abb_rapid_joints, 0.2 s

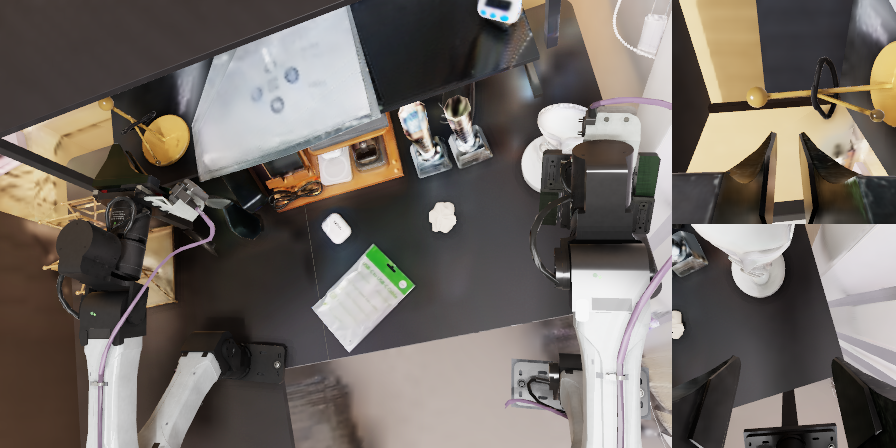R joints 1 61 72 -59 4 4, 257 -315 262, 67 -6 -74, -8 -100 0, 76. L joints 4 42 50 -13 1 90, 302 358 377, 100 3 -9, -9 -1 -100, 18. Camera 20 -239 1083, 22 32 -92, 7 -95 -31
T_ROB_R: MoveAbsJ [0.6,60.6,72.3,-59.3,3.6,3.7], vmax, fine, tool0;
T_ROB_R: g_MoveTo 75.7;
T_ROB_L: MoveAbsJ [3.6,42.5,50.4,-13.1,1.5,89.9], vmax, fine, tool0;
T_ROB_L: g_MoveTo 18.1;

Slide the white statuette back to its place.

T_ROB_R: MoveAbsJ [13.0,53.1,50.7,-37.0,17.0,13.5], vmax, fine, tool0;
T_ROB_R: g_MoveTo 76.3;
T_ROB_L: g_MoveTo 18.2;
